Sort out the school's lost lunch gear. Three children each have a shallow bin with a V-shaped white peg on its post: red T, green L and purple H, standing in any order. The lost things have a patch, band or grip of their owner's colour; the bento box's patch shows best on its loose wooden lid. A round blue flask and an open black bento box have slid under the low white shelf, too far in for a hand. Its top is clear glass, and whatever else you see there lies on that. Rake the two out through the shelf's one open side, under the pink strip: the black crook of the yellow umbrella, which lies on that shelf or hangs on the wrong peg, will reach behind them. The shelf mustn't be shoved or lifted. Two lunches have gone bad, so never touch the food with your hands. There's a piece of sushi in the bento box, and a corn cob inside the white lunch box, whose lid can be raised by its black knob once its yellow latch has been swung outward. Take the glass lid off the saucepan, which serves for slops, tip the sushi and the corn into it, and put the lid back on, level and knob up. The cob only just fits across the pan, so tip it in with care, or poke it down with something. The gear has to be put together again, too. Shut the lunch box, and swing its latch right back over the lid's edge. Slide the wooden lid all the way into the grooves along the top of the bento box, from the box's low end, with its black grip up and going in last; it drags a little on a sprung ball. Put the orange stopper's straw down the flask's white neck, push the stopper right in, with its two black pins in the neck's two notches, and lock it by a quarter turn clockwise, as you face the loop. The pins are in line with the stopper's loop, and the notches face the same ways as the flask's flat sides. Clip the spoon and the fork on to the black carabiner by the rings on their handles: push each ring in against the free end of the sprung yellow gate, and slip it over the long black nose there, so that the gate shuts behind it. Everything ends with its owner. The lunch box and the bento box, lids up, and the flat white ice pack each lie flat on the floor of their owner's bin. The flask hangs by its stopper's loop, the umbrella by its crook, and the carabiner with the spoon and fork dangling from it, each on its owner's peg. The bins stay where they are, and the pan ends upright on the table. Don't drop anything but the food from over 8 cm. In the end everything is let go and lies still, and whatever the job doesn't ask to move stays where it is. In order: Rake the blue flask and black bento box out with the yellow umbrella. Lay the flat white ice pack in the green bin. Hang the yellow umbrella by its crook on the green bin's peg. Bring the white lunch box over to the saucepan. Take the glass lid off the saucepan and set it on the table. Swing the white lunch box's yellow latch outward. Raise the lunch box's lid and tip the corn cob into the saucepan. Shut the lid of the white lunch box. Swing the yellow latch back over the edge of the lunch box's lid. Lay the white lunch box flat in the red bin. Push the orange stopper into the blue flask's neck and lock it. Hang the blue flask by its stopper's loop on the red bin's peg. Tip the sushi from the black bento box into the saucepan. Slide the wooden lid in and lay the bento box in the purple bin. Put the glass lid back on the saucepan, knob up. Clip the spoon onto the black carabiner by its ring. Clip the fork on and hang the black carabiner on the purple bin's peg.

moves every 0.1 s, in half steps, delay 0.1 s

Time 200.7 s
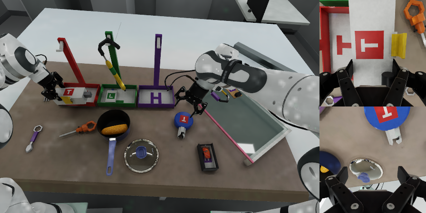C555 R537670359462588473581518445088e594570269 L380682393526597502501501400073e402575286

R530514479525474477500 L477520593497508514490
R529514480523476478500 L489518584496506512490
R530514484523476478500 L490512573497506510490
R529514486522476478500 L491508564499506507490
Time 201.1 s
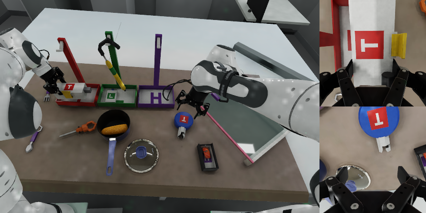C555 R541671356476595481589513456088e594569262 L377685403523597500500500400073e407582298

R528512484522476478500 L489506552500506506490
R526510485522476478500 L489506543500504504490
R526510485520478479500 L491506536500504504490
R519508488516482485500 L493504531498504505490
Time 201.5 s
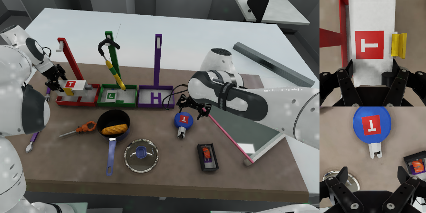C555 R544672355487599489594508466088e595568257 L377685408523597500500500400073e409585303

R519506488516482485500 L493504526499506507490
R520506490516482485500 L494506524500506506490
R518506491514484486500 L494506524500504506490
R513506490512486487500 L494508522500504506490
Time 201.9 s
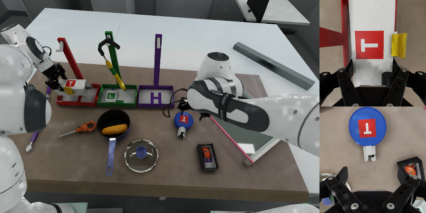C555 R547673354495600495596504473088e595567253 L377685409523597500499500400073e409586304

R512504493511488489500 L494506522500504506490
R509504496508490493500 L495508519500504504490
R506504498506494493500 L494506513
R504504499505494496500 L494504507
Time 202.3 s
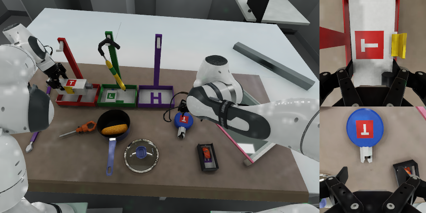C555 R548673353498600498597501477088e595567251 L377686412521598500498500400073e409587305

R502502499503496497500 L494500500
R502502499503496497500 L497496497
L499494496
L502494495
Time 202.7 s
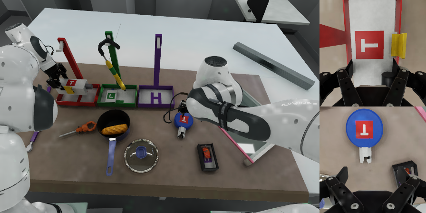C555 R548673353499600499598500478088e595567250 L376686413520598499497500400073e410589307

L503496497
L505496496
L505496496
L505496496
L505496496
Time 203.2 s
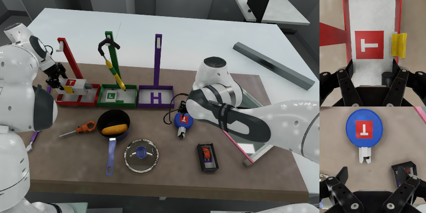C555 R548673352500600500598500479088e596567250 L375686412520598499497500400073e410589307

L505496496
L505496496
L505496496
L505498496
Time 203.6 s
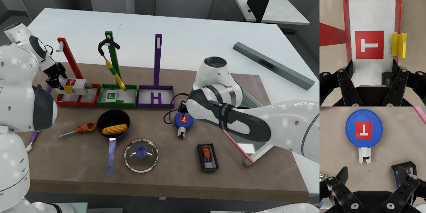C555 R548673352500600500598500479088e596567250 L375686412520598499497500400073e410589307

L505500496
L503502497
L503504497
L502504495
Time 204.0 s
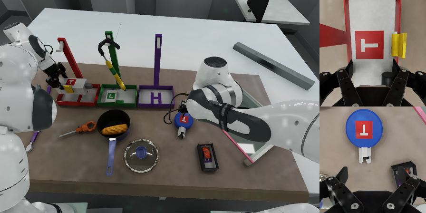C555 R548673352500600500598500479088e596567250 L376685412521598500497500400073e410589307

L500504496
hold
hold
hold
hold
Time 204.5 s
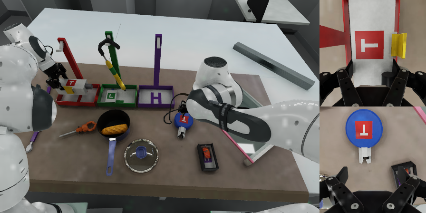C555 R548673352500600500598500479088e596567250 L376686412521598499497500400073e410589306

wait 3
L497516503
L497532503
L497546503
L495554504
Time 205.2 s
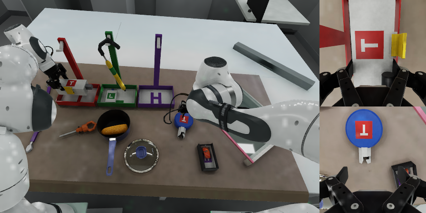C555 R548673352500600500598500479088e596567250 L376687412521598500498500400073e410588306

L494544507
L491544510
L487542512
L486544514
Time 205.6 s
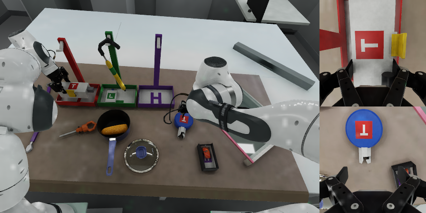C555 R548673352500600500598500479088e596567250 L377692411521598500498500400073e410589307

L486538514
L486536514
L486534514
L486534514
